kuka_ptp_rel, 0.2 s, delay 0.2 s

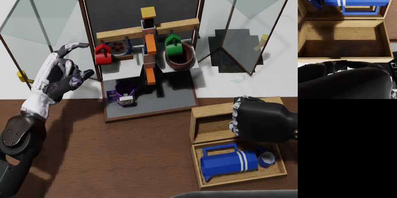R joints -73 -66 83 -16 -70 -18 -14, 426 -141 152, 48 9 -87, -17 99 1, 0, tips -26 97 160, -27 127 166, -36 102 114, -47 103 106, -63 105 95. L joints -30 39 -25 1 -56 3 7, 517 186 228, 17 -92 36, 97 22 11, 53, tips 15 98 155, 12 171 153, 27 113 100, 43 111 100, 65 111 101. Camera 97 54 858, 46 0 -89, 1 -100 0

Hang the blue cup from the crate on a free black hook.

R: PTP_REL {A1 0.81, A2 -0.33, A3 0.46, A4 -1.13, A5 6.41, A6 3.65, A7 3.68}
R: GRIP(6.6)
R: SET_index({index_x -0.4, index_y 3.1, index_z 1.4})
L: GRIP(58.0)
